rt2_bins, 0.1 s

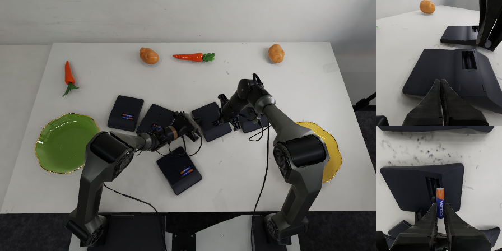R 373 -140 74, -2 27 -96, -93 -36 -8, 9. L 396 -54 27, 54 -76 -37, -81 -58 1, 0. Camera 5 -5 857, 41 -1 -91, -1 -100 0

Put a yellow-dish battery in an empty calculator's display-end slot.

0 129 128 124 129 129 126 255 128 128 128 128 128 128 255
